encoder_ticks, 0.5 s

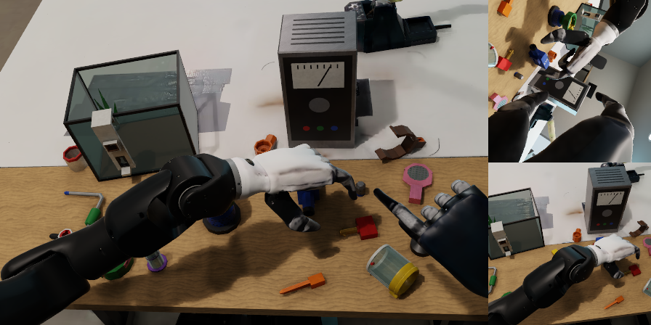R joints -12 -67 38 -16 -55 -2 -52, 356 -224 206, 59 73 -36, -6 48 88, 59, tips -18 65 182, -19 144 190, -26 87 129, -44 91 126, -64 96 121. L joints -48 5 -43 5 42 12 -35, 416 -145 101, -18 -49 -85, 65 -71 27, 58, tips 9 86 159, 9 169 163, 19 114 109, 37 109 105, 54 114 103. Camera 12 -189 710, 60 23 -76, 19 -97 -14
1907,1283,2480,1869,1424,2022,1459,59,-18,65,182,-19,144,190,-26,87,129,-44,91,126,-64,96,121,1503,2103,1555,2106,2522,2186,1651,58,9,86,159,9,169,163,19,114,109,37,109,105,54,114,103

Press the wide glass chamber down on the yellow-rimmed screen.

1908,1284,2478,1869,1423,2021,1459,62,-18,66,182,-20,143,190,-26,87,129,-44,91,126,-64,96,121,1574,2005,1561,2191,2521,2205,1749,67,9,85,159,8,170,163,19,114,109,36,109,105,54,114,103
